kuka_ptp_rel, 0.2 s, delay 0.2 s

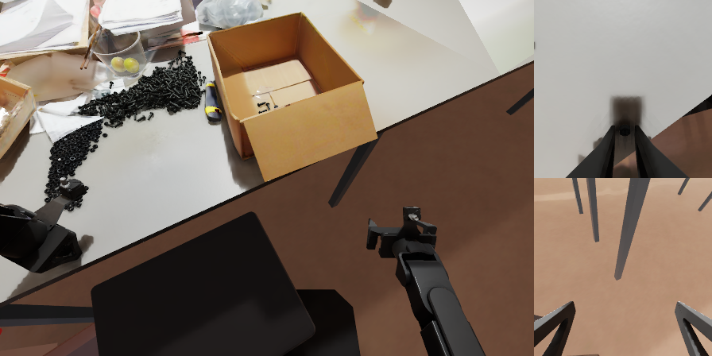R joints 22 9 -4 -95 -2 -1 18, 421 -292 -135, 82 -11 -56, -3 -99 14, 99. L joints 71 -86 -118 124 75 21 -51, 315 387 12, -1 0 -100, -37 -93 0, 19. Torso joints 60. Base. Camera 218 24 455, 50 1 -87, 0 -100 -1

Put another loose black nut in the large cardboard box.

L: PTP_REL {A1 0.10, A2 0.00, A3 0.39, A4 0.04, A5 -0.04, A6 0.69, A7 -2.09}
L: GRIP(0.0)
